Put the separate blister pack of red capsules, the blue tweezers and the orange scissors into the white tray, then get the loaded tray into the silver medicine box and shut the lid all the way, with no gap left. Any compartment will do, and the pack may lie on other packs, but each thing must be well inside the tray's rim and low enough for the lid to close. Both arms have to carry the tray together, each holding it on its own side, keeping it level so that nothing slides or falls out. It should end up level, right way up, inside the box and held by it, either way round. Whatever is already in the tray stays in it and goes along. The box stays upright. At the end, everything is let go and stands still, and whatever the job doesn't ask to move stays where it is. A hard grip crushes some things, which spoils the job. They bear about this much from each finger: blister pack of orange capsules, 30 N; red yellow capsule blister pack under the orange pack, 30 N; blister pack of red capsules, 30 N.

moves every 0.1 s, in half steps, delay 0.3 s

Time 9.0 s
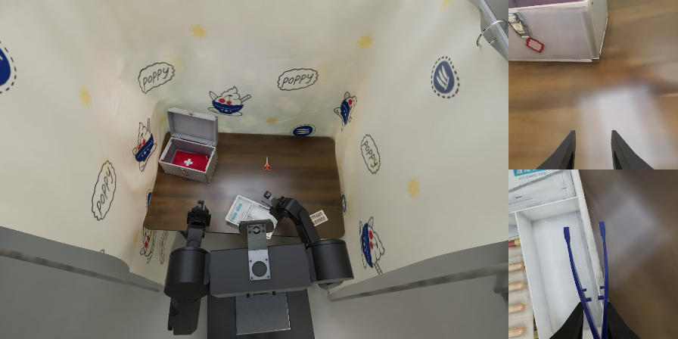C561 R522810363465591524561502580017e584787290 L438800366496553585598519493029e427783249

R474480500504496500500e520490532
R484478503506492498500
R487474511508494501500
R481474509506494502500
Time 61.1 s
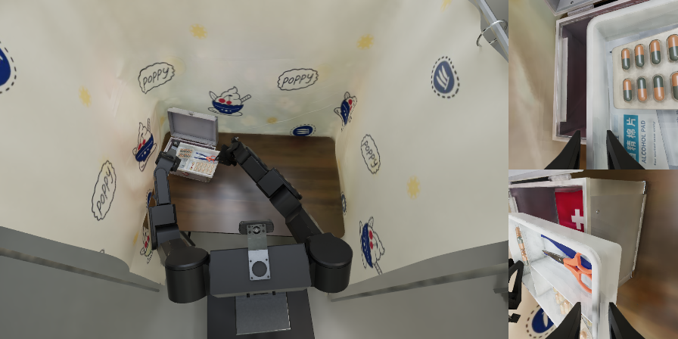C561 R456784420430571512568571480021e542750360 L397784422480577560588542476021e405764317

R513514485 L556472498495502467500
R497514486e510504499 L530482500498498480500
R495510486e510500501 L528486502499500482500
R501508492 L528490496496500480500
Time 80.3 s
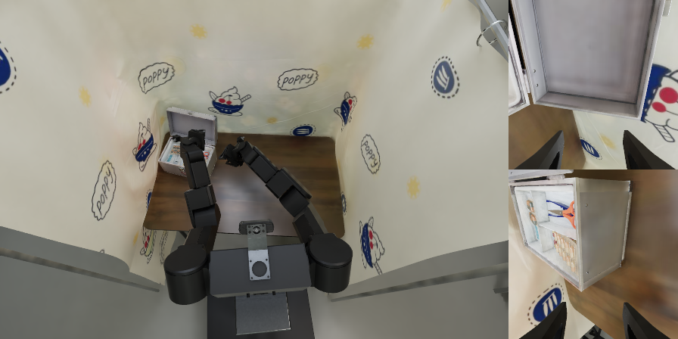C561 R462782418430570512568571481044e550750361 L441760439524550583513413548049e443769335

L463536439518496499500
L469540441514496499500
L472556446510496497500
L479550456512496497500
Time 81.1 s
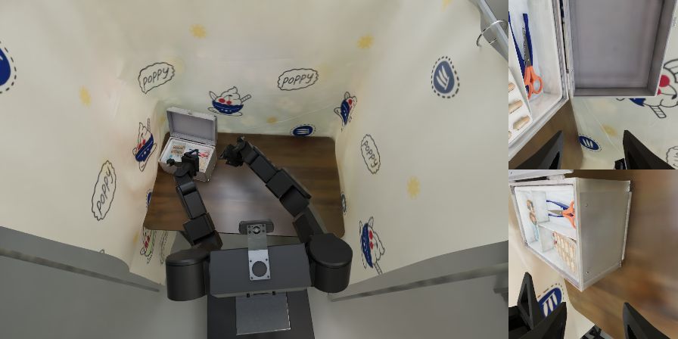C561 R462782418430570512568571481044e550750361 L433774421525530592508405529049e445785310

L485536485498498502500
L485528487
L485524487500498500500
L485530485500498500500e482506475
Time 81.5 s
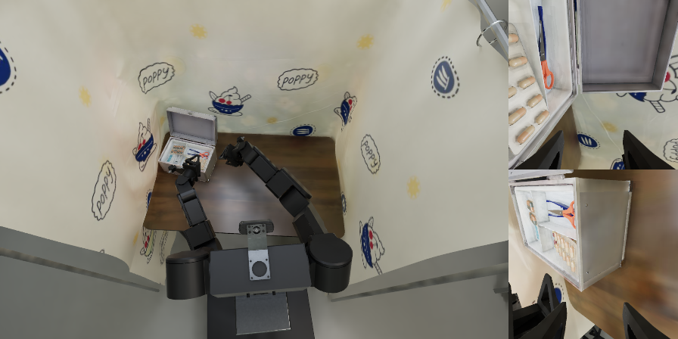C561 R462782418430570512568571481044e550750361 L434779419525525593507403524049e446787304

L485534485500498500500e480506474
L485536485
L489530487498500502500
L491520489
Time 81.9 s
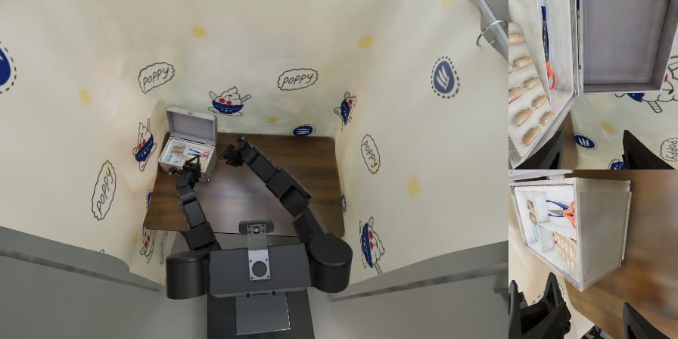C561 R462782418430570512568571481044e550750361 L433781418525522594505402521049e446788302

L489518489
L489514491
L489512491
L489510493
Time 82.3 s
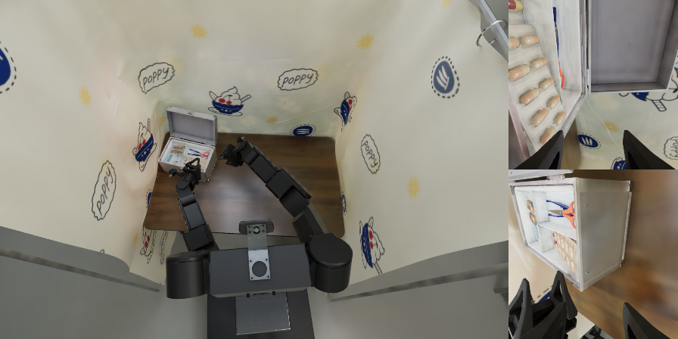C561 R462782418430570512568571481044e550750361 L433783417525522594505402521049e444788300

L492504495
hold
hold
hold
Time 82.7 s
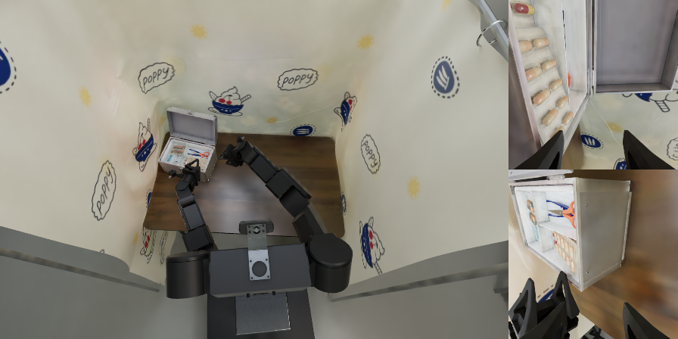C561 R462782418430570512568571481044e550750361 L432785417525523594506403522049e444788300

L495500486
L490500471
L485492461
L479484462
L484484477
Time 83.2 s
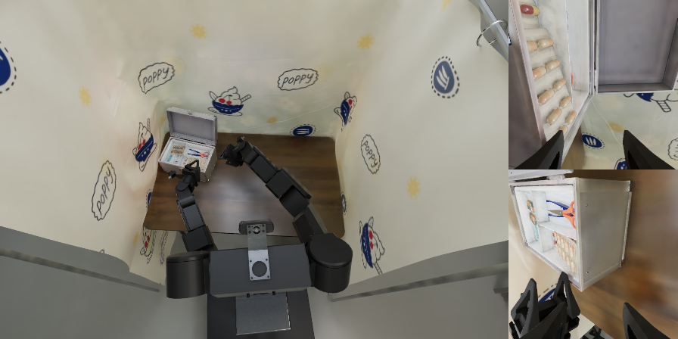C561 R462782418430570512568571481044e550750361 L432786414525523594506403522049e444789298

L478472470504498500510
L471458458504500500510e476502470
L473464466504498502507e476500474
L481478486502498506500
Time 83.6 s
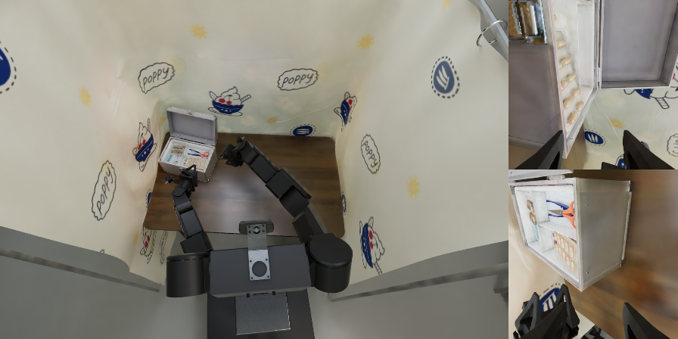C561 R462782418430570512568571481044e550750361 L429784408526523594505403523051e442790292

L502486502
L506488504
L506490504
L506490504
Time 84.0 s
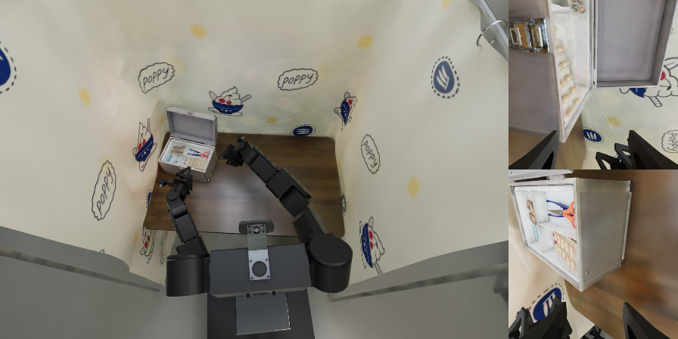C561 R462782418430570512568571481044e550750361 L425781403524524594506403523057e439790289

L504492502
L504492502
L504496502
L504496502
L504498502
L504498502
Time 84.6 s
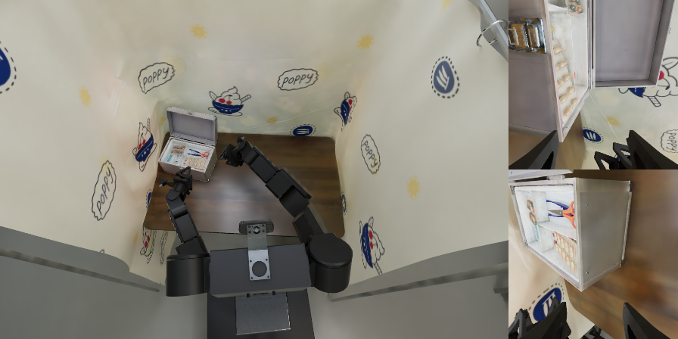C561 R462782418430570512568571481044e550750361 L425781403524523594506403523057e439790289

L502498502
hold
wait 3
L507484519494500502500
L513468535490500503500
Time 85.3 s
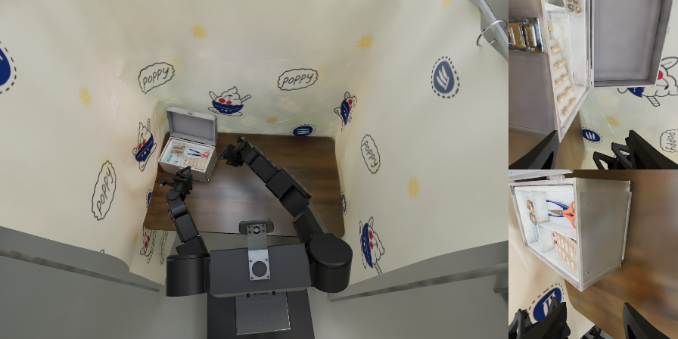C561 R462782418430570512568571481044e550750361 L425781404524525594506403524057e439789293

L525430562489502507500
L524418574483500509500
L527414586483502509507
L521424588483502511507
L518458578479502508507
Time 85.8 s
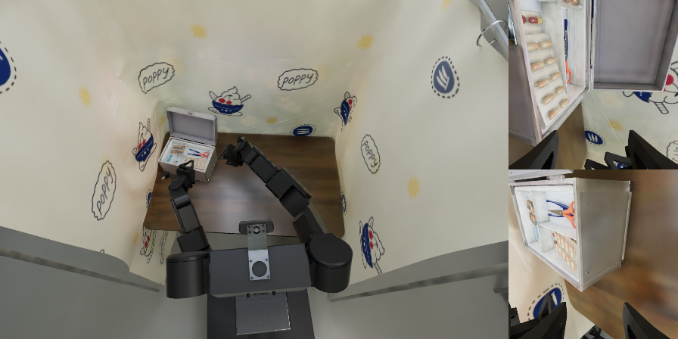C561 R462782418430570512568571481044e550750361 L431773413524536590507407536057e437785305

L517482568479502506500
L511494561479500506500
L509498563477498506500
L513498567477500506500
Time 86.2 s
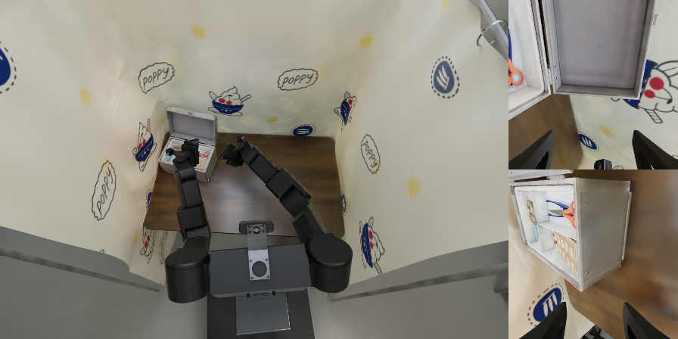C561 R462782418430570512568571481044e550750361 L437759429523546586512411545065e434773327

L517500568479500506500
L517508566477498506506
L527512566478500504506
L529514564478502504500
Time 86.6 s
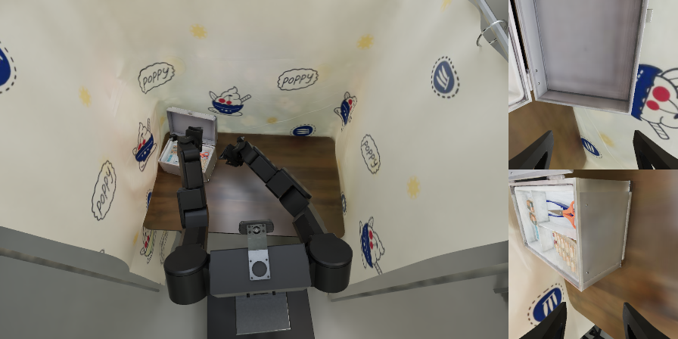C561 R462782418430570512568571481044e550750361 L439755443520557579515418555066e433760341

L525522562480500502500
L518532556482500503500
L516538531484500499500
L507546519488500497500
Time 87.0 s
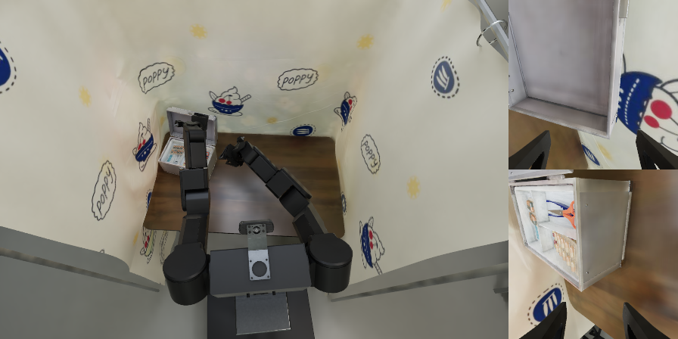C561 R462782418430570512568571481044e550750361 L444753456517566573518425563070e436746353

L503546518494500496500
L505548516492498495500
L509530511494498496500
L509524509494500496500
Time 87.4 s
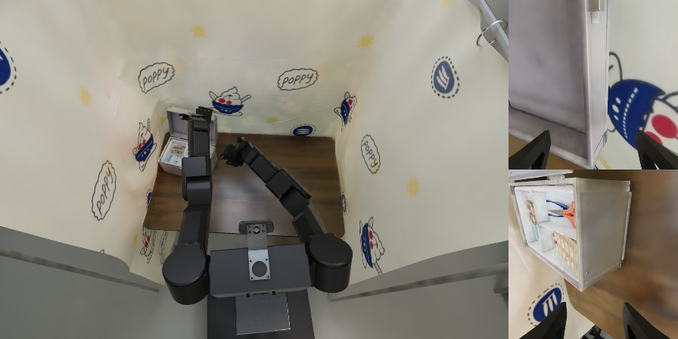C561 R462782418430570512568571481044e550750361 L446758463517569570520428567070e439737358

L505522508
L504524506
L506524506
L506524506
